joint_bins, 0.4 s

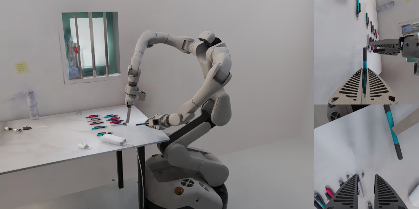R joints 38 -24 -129 -94 2 6 53, 541 -65 51, 17 0 -98, 30 95 5, 49. L joints -26 65 150 -108 -137 6 -31, 441 45 49, 31 -86 -39, -2 -42 91, 8. Camera 975 1682 810, -32 -88 -34, -94 35 0

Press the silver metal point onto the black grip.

122 135 130 145 136 130 137 106 128 128 128 128 128 128 128 0
